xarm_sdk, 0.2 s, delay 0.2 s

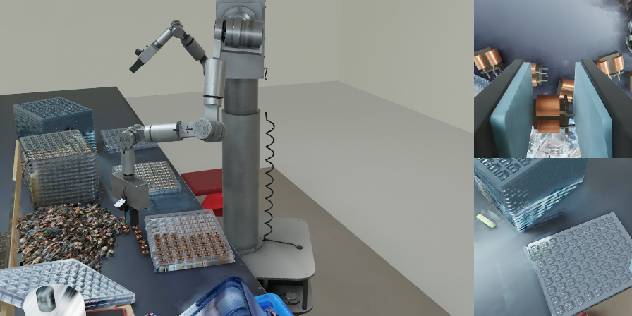R 528 -415 404, 72 -3 -69, -1 -100 3, 82. L 357 517 71, 1 0 -100, 72 -69 0, 19. Base. Camera -63 2133 885, 4 -94 -34, -100 -4 0
right.set_servo_cartesian([527.5, -414.6, 403.9, 177.7, -46.2, 1.0])
right.set_gripper_position(850)
left.set_servo_cartesian([356.8, 516.7, 71.3, 179.9, -0.4, 46.1])
left.set_gripper_position(200)
base.move(0.0, 0.0, 0.0)

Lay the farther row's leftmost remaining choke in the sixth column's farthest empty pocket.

right.set_servo_cartesian([527.6, -414.8, 403.9, 177.7, -46.1, 1.0])
left.set_servo_cartesian([345.0, 516.8, 83.5, 179.9, -0.4, 42.0])
left.set_gripper_position(160)
